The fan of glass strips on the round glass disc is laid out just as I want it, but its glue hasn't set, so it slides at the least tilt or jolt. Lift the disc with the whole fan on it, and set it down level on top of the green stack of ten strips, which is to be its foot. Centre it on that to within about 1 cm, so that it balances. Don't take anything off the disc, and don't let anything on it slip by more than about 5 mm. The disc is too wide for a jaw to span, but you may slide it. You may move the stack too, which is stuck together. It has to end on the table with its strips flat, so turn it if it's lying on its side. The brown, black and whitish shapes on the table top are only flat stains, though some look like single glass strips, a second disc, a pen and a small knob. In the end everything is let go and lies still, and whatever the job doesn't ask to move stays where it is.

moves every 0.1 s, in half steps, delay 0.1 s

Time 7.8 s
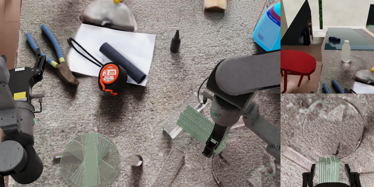C566 R544699309507599493438499422066e610600312 L436672350484523596599499516070e465670209

R468500531500500498495
R479500519500500498495
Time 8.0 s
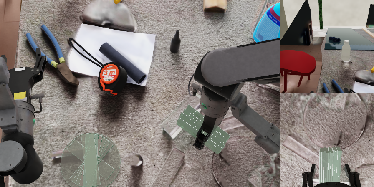C566 R540699312508599493438500422065e606599313 L436672350484523596599499516070e465670209

R490500509500500500470
R495498503500498500473
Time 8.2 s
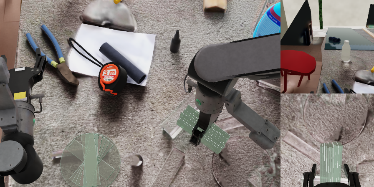C566 R539699313508599493438500422050e604599314 L436672350484523596599499516070e465670209

R498500502500500500483
R498500500500500500489
